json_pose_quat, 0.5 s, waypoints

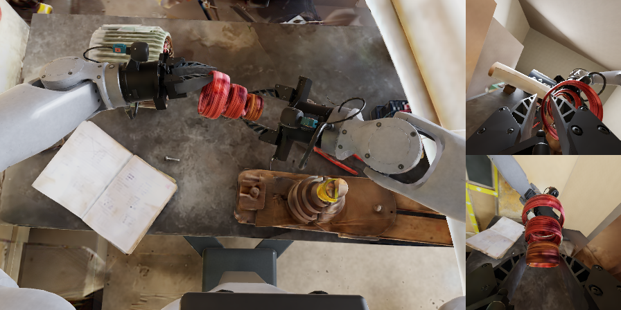R 358 -1 291, 42 82 -39, 89 -29 34, 43. L 408 66 309, 12 -99 5, -87 -8 49, 20. Camera 110 25 904, 25 0 -97, 2 -100 0
{"right": {"position": [0.358, -0.001, 0.291], "rotation": [0.195, -0.617, -0.561, -0.516], "gripper": 0.043}, "left": {"position": [0.408, 0.066, 0.309], "rotation": [0.602, 0.616, -0.311, 0.402], "gripper": 0.020}}

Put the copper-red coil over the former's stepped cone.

{"right": {"position": [0.360, 0.000, 0.293], "rotation": [0.193, -0.616, -0.561, -0.519], "gripper": 0.039}, "left": {"position": [0.408, 0.070, 0.310], "rotation": [0.602, 0.617, -0.311, 0.400], "gripper": 0.021}}
